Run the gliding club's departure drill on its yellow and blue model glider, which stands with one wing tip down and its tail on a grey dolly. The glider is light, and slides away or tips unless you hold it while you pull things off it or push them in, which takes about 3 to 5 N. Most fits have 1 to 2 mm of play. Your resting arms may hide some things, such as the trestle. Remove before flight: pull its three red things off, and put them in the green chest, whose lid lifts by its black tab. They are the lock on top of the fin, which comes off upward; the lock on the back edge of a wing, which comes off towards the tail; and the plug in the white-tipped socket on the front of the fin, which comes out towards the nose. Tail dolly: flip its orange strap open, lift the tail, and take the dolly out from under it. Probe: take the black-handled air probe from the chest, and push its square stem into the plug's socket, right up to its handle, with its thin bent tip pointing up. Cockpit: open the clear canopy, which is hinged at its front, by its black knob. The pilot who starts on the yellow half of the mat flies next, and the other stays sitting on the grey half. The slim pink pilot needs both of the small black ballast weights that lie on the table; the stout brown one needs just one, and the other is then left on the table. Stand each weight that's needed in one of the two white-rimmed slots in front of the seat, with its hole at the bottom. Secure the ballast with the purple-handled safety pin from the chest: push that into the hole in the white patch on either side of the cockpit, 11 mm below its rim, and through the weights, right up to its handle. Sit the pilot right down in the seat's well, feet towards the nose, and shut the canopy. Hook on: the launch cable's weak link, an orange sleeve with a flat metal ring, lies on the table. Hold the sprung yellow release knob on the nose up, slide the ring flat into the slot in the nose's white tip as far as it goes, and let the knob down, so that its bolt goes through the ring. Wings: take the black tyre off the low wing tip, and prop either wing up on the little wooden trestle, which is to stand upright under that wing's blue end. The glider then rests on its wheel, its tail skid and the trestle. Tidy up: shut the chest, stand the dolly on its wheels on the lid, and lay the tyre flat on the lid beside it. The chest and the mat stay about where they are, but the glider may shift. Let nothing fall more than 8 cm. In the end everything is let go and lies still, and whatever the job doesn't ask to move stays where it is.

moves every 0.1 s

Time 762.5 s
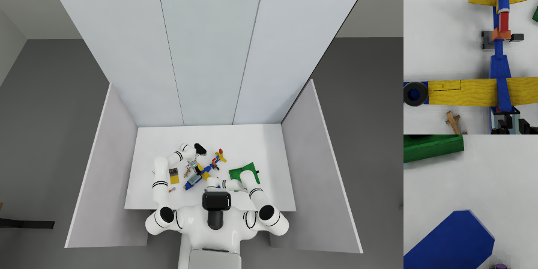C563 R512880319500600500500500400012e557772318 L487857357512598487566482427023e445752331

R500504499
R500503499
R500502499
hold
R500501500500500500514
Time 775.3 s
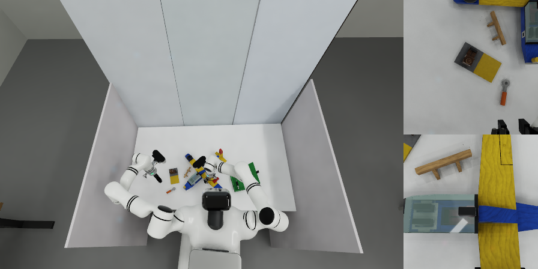C563 R508868349501600500575499566048e549757326 L424840339509599491568487428023e400746298

L467489480501500506500e488491475
L487495491e495496490
L497499498
hold
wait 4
L502504498499501500500e501502502
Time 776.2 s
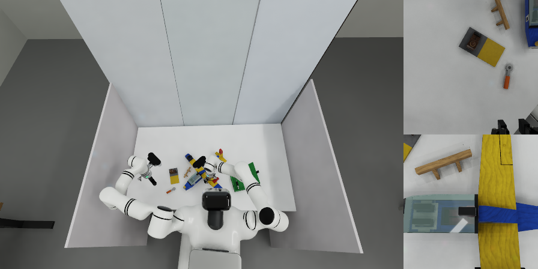C563 R508868349501600500575499566048e549757326 L418838335505599491569490428023e398745293

L513516492497504501500e505510507
L529530485495508503500e511521514
L546540480495514503500e518530520
L559544477496519503500e525535524
L570543476498523502500e532538526
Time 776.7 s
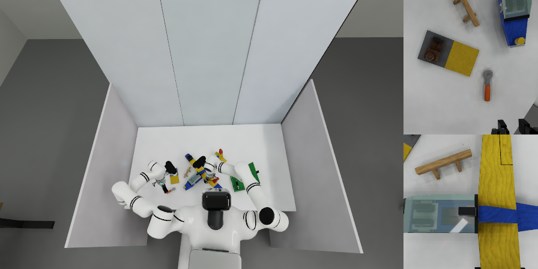C563 R508868349501600500575499566048e549757326 L437856325496599484553488416023e406757300

L580537476502526500500e539537526
L586529474505527497500e543534524
L588520471506528494500e545530521
L584512470507526492500e544525517
L574505470506522491500e540519512
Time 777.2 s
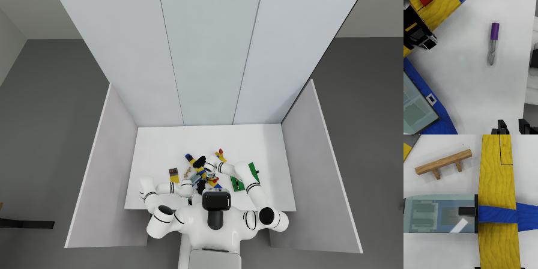C563 R508868349501600500575499566048e549757326 L478868311498600495511495401023e426772311

L557500474504517492500e531513507
L535498483503510494500e518507504
L514499493501504497500e507502502
L502500499
hold
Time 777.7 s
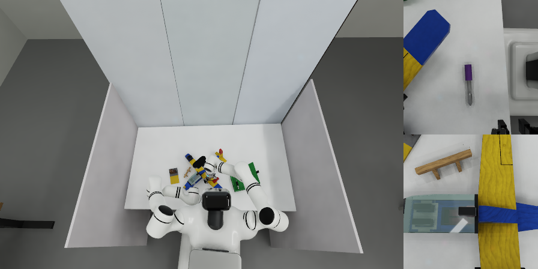C563 R508868349501600500575499566048e549757326 L491868305505600498498498400023e434775313

hold
hold
L503501503e506499504
L510505511500501502500e517496512
L519508520501501503500e531493520
L529508526501500502500e540489523
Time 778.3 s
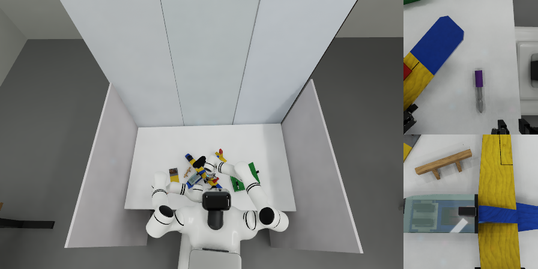C563 R508868349501600500575499566048e549757326 L496870311502600498498498400023e442773318

L531506528501499502500e542487521
L529503524e538488515
L521501515501500500500e525492509
L510500505e511497503
L503500500
